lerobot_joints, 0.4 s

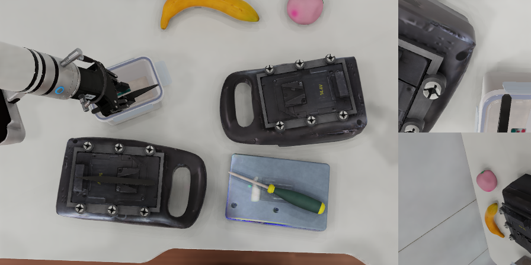R joints -19 99 -78 -83 -64 -70 205, 316 -255 219, 69 66 -30, -56 21 -81, 42. L joints -41 -83 130 59 -94 -53 236, 407 190 82, 18 -40 -90, 92 40 0, 23. Camera 139 9 800, 27 7 -96, 2 -100 -7
{"right_j1.pos": -19.4, "right_j2.pos": 98.5, "right_j3.pos": -78.3, "right_j4.pos": -83.0, "right_j5.pos": -64.4, "right_j6.pos": -69.6, "right_j7.pos": 205.4, "right_grip.pos": 65, "left_j1.pos": -40.6, "left_j2.pos": -82.7, "left_j3.pos": 129.8, "left_j4.pos": 59.0, "left_j5.pos": -94.4, "left_j6.pos": -52.8, "left_j7.pos": 236.1, "left_grip.pos": 36}

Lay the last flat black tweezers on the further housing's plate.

{"right_j1.pos": -19.4, "right_j2.pos": 98.5, "right_j3.pos": -78.3, "right_j4.pos": -83.0, "right_j5.pos": -64.4, "right_j6.pos": -69.6, "right_j7.pos": 205.4, "right_grip.pos": 66, "left_j1.pos": -40.6, "left_j2.pos": -82.7, "left_j3.pos": 130.0, "left_j4.pos": 59.1, "left_j5.pos": -94.2, "left_j6.pos": -52.7, "left_j7.pos": 235.9, "left_grip.pos": 2}
